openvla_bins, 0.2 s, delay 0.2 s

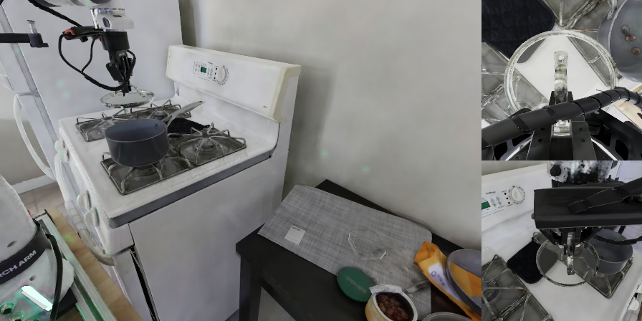R -376 -238 772, -2 85 52, 0 52 -85, 16. Camera 404, 2 -86 -52

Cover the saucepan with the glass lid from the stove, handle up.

146 146 99 128 128 128 0
